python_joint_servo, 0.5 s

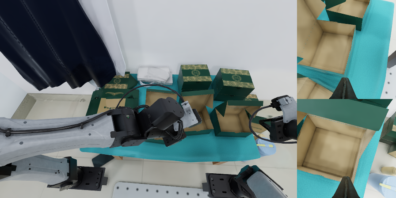R joints -47 56 45 -60 -33 -59, 200 -391 150, 58 17 -80, 29 -96 1, 0. L joints -69 88 61 -16 -3 3, 165 -92 169, 31 -67 -67, -93 -37 -7, 0. Camera -22 6 623, 55 5 -83, 5 -100 -3
right.servo_j([-0.816, 0.985, 0.794, -1.048, -0.569, -1.023])
right.gripper.move(0.000)
left.servo_j([-1.197, 1.530, 1.069, -0.275, -0.049, 0.047])
left.gripper.move(0.000)

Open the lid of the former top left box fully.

right.servo_j([-0.784, 1.010, 0.771, -1.005, -0.592, -0.999])
left.servo_j([-1.281, 1.845, 1.376, -0.282, -0.152, -0.033])
